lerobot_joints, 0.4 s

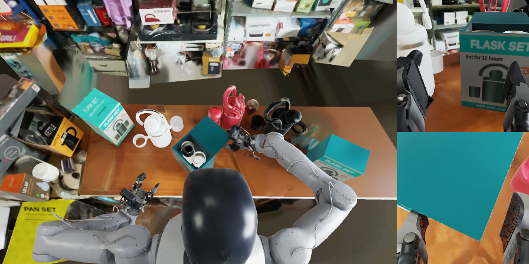R joints -3 -34 -5 -93 -16 -31 12, 492 -94 215, 30 83 -47, 94 -34 -1, 78. L joints 37 -6 30 -115 31 18 80, 281 263 230, 81 -53 26, -55 -84 0, 75. Camera 54 25 1272, 41 2 -91, 1 -100 -1
{"right_j1.pos": -3.4, "right_j2.pos": -33.8, "right_j3.pos": -5.4, "right_j4.pos": -92.6, "right_j5.pos": -16.3, "right_j6.pos": -30.8, "right_j7.pos": 12.4, "right_grip.pos": 65, "left_j1.pos": 36.8, "left_j2.pos": -6.5, "left_j3.pos": 30.1, "left_j4.pos": -114.6, "left_j5.pos": 30.5, "left_j6.pos": 18.0, "left_j7.pos": 79.7, "left_grip.pos": 62}

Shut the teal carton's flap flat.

{"right_j1.pos": 1.9, "right_j2.pos": -38.6, "right_j3.pos": 1.0, "right_j4.pos": -84.2, "right_j5.pos": -9.2, "right_j6.pos": -51.6, "right_j7.pos": 18.6, "right_grip.pos": 64, "left_j1.pos": 36.8, "left_j2.pos": -6.5, "left_j3.pos": 30.1, "left_j4.pos": -114.6, "left_j5.pos": 30.5, "left_j6.pos": 18.0, "left_j7.pos": 79.7, "left_grip.pos": 63}
